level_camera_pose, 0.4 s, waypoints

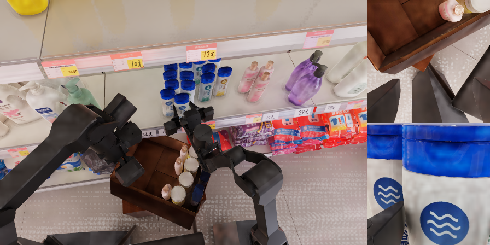R -4 681 415, -39 3 92, 92 1 39, 51. L -168 602 178, 11 99 -3, 65 -9 -76, 50. Camera 781, 1 89 45, 100 -1 0
R499670354461503592592501539051 L458651294511599497565491424050

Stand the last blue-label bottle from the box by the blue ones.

R499670354462503592592501538065 L458651294511599497565491425049
